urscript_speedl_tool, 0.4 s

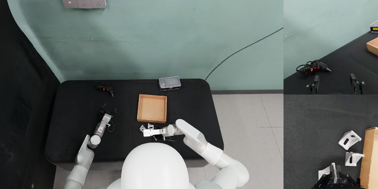R 105 1230 411, -42 89 19, -10 -25 96, 7. L -195 1192 579, 27 12 95, 90 33 -30, 70. Camera 1288, 2 87 50, 100 -2 0

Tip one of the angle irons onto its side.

speedl(in_tool([0.027, -0.018, 0.020, 0.12, -0.53, -0.40]), a=5) # right
rq_move(255) # right
speedl(in_tool([0.000, 0.000, 0.000, 0.00, 0.00, 0.00]), a=5) # left
rq_move(0) # left
